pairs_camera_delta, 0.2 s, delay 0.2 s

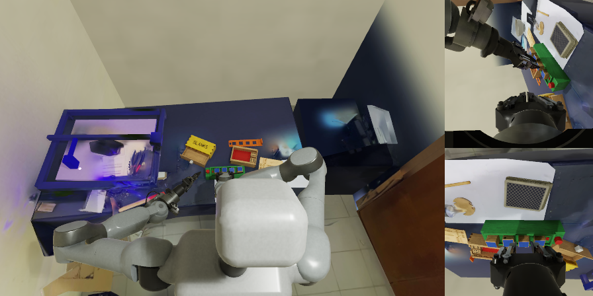R 13 129 1395, 1 -15 99, -100 6 2, 36. L -114 126 1308, 64 -55 54, -24 52 82, 6. Camera 1347, -1 -50 -86

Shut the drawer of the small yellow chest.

R: position x=-28 y=-22 z=-17 rotation rx=-24.1 ry=-6.3 rz=+12.3 grip=-36 | L: position x=-23 y=-13 z=+35 rotation rx=-25.2 ry=+5.5 rz=-17.8 grip=-1
